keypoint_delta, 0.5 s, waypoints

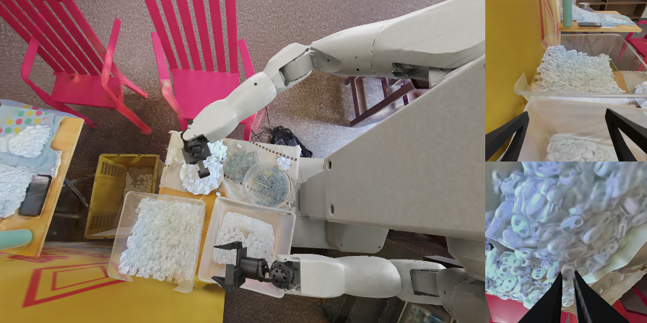R -188 822 220, -9 99 -4, -93 -10 -36, 13. L -83 694 -159, -93 36 6, 6 -1 100, 89. Camera 875, 0 97 25, 100 0 0

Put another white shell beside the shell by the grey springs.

R558479535494498499518502506 L500500500
